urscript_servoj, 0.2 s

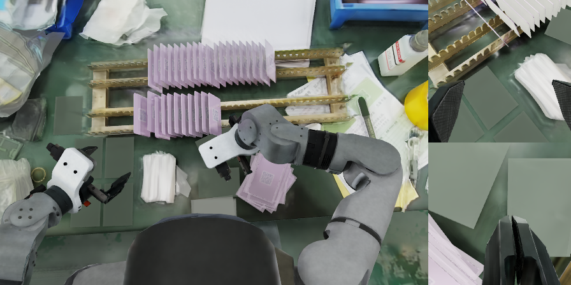R joints -66 -46 71 -19 11 43 60, 210 -41 18, -13 29 -95, 91 41 0, 0. L joints 36 58 45 -50 -55 50 -33, 190 186 113, 59 -48 -65, -62 -78 1, 78. Camera 105 -4 696, 19 -1 -98, -4 -100 0
servoj([-1.1488, -0.8013, 1.2386, -0.3231, 0.1838, 0.7577, 1.0464]) # right
rq_move(254) # right
servoj([0.6216, 1.0209, 0.7904, -0.8801, -0.9529, 0.8757, -0.5741]) # left
rq_move(12) # left

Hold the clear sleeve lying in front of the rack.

servoj([-1.1885, -0.8075, 1.2708, -0.2309, 0.1449, 0.5666, 1.1145]) # right
rq_move(255) # right
servoj([0.5882, 1.0400, 0.7038, -0.9170, -0.9471, 0.8770, -0.5112]) # left
rq_move(16) # left
